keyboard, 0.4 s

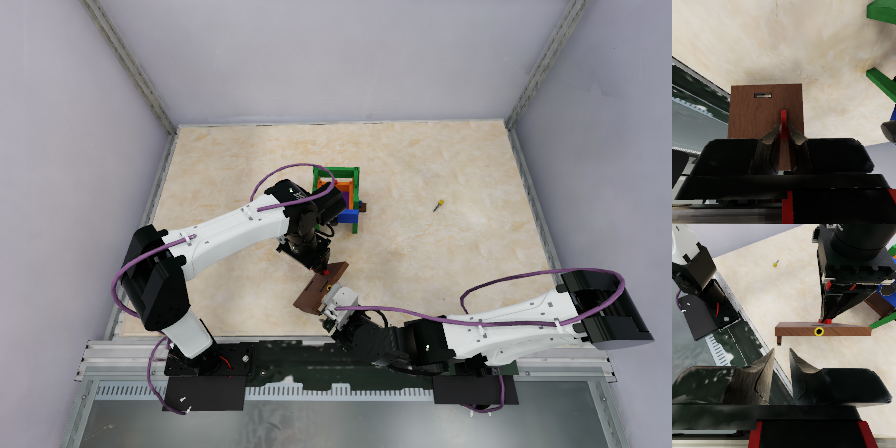R -41 724 177, -76 36 53, 58 0 82, 22. L -60 746 294, 0 100 0, 58 0 81, 8. Camera 862, -2 88 48, 100 3 0

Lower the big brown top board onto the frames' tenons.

R> a9 f4 w5 i1 x1 L> x8
